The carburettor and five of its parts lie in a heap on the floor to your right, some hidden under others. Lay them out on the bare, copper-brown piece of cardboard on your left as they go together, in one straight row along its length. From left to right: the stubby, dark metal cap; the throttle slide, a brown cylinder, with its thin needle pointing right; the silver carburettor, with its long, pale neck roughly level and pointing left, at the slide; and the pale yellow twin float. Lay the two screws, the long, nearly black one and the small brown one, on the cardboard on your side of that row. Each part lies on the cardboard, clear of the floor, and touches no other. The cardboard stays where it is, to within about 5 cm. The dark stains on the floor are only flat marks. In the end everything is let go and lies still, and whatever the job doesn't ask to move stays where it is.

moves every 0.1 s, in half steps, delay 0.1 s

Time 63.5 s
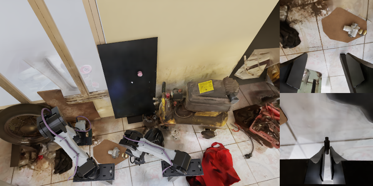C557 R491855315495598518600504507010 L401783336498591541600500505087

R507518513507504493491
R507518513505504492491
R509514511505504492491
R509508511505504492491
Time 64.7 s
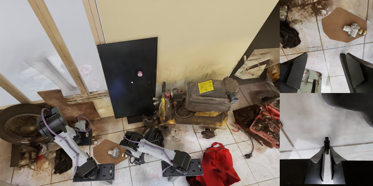C557 R492858317498598520600501505010 L401783336498591541600500505087

hold
hold
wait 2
R488494505500500504514
R477490510501500506506
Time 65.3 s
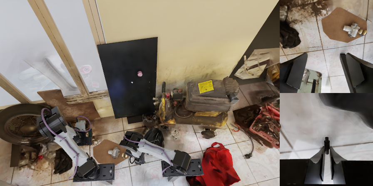C557 R492858317499598521600500505011 L401783336498591541600500505087

R469486513503500508521
R460480518503500508513
R462468517503500508518
R462454517503500508509
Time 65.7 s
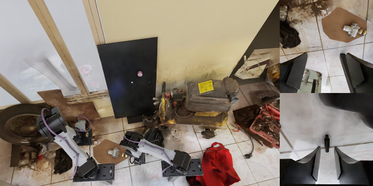C557 R492858317499598521600500505033 L401783336498591541600500505087

R482434520505492509508
R504420524507484511500
R509426529509482511500
R517446532509478513500 L527512494498500500495
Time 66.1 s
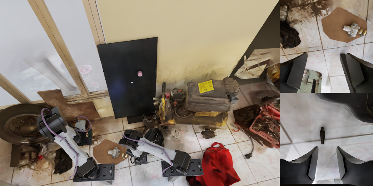C557 R496851316501598520600498509042 L401783336498591541600500505087

R519460536509478515500 L551526489496500502495
R527466535509476515500 L572540480494498501500
R507470533509480515500 L553532489
R505476533509478517500 L540528498501494506495
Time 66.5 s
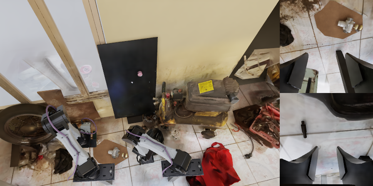C557 R510847316502598519599494516042 L413788330503594534600496501083

R513480531509476517500 L535526509505492511495
R538482528507474515500 L552536501503492508500
R530486519505478512500 L542526502503494508500
R539492514503474512500 L538524501505490509495
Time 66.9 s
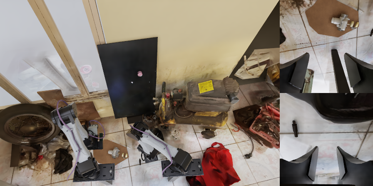C557 R516845319499598522597496523042 L422794328503595532600497500079

R543492514505472512500 L539524508507490509495
R557490517505470512500 L556534503505490509500
R541490514505474512500 L542524500503492506500
R537490517507470513505 L540524504505488507495
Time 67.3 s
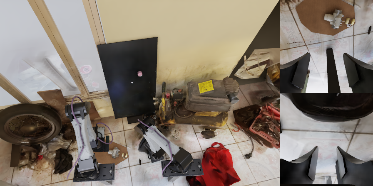C557 R525845319497598521596497528042 L430798326502595530600498499074

R538488524509466515505 L543526508507486507495
R552488523509466515500 L558536501505488507500
R541488518507472513500 L546526506506490505500
R539486516507466511500 L543526510508486505495
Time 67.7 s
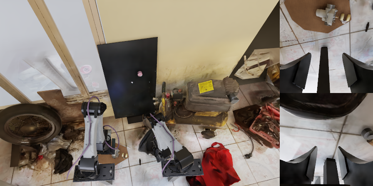C557 R537845321494598521594498534047 L441804323501596527600500497070

R538486522509460513500 L549530510508484505494
R554486523511462513500 L564540502504488504500
R543486518511468511500 L548528498504490502500
R541486514511462511500 L543528492500484504495
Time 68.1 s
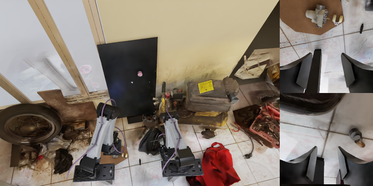C557 R547845323490597521591500541047 L451809324502596529600499497065

R543486514509458511500 L542534484497484506495
R559486517509460511500 L556544477495488508500
R543486518509468509500 L539534473493490507500
R540486528511462509505 L531534471491486509495
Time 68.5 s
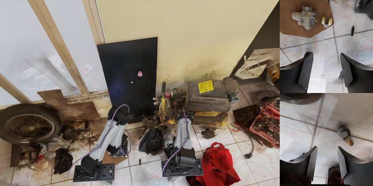C557 R556845321487597520587502550047 L462814323503596529600497498060

R546484542513460509505 L533536471491486509495
R568484550515462509500 L545546470491488511500
R558484551515470509500 L531534469493492511500
R528484543513472507500 L525538470493490511495
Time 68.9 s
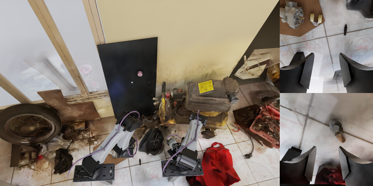C557 R566845323483597520581502558051 L473819321504596526600496500056

R499486530509476509500 L519544468491490513495
R490488523509482509500 L531556469491490513500
R491488527509488509500 L522542474495494512500
R495488532511490507500 L514548477495494512494
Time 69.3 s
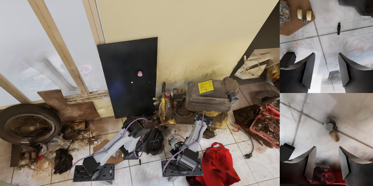C557 R566845323480596518576503564051 L482826319503597523600496502052

R497488530510494505500 L506560478493492513494
R502490526508496503500 L506574476491494515500
R499494514 L506558480493496511500
R498496502 L498548482493498511495
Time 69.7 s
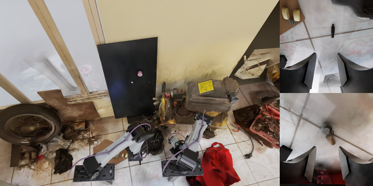C557 R566843327478595522574502567051 L486834318502598521600498504047

R497500494 L489546483493498511495
R499500494 L486550481493498511500
R499500494 L488544479493500509500
R499500494 L486536479493500509500
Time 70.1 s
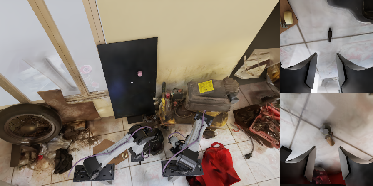C557 R566843327477595522574502567051 L489841318500598519600499505042

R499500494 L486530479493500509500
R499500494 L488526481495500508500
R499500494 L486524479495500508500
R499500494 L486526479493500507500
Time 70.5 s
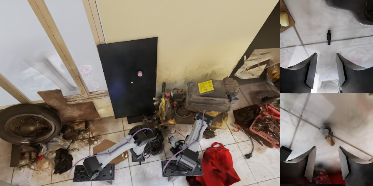C557 R565843327477595522574502567051 L490844318499598519600500505042

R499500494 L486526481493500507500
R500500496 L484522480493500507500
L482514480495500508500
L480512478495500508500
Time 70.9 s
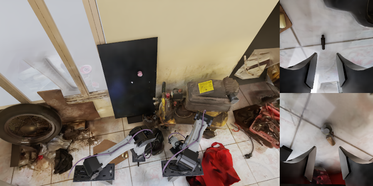C557 R565843327477595522574502567051 L490846318499598519600500506042

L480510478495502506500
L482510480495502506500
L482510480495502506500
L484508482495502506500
